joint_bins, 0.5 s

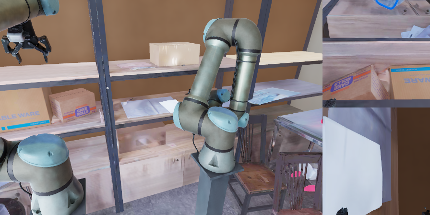R joints 33 -54 147 -223 -29 49, 519 -428 88, 90 22 -37, 38 0 93, 71. L joints 72 -126 113 -103 -82 -15, 375 367 408, 44 1 -90, 0 100 1, 87. Camera -538 142 545, 86 -31 -40, -34 -94 1

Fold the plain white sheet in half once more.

127 100 142 149 110 114 229 128 128 128 128 128 128 255
